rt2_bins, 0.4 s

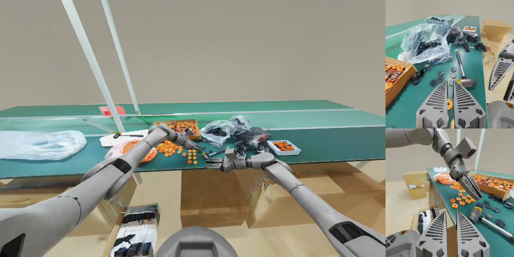R 523 -72 50, 31 84 -44, 94 -35 -1, 32. L 662 -26 61, 29 -68 -67, -92 -39 1, 17. Base. Camera 50 24 638, 84 0 -54, 0 -100 0

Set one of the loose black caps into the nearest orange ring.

0 128 129 128 128 128 129 185 134 121 127 128 127 135 189 128 128 128
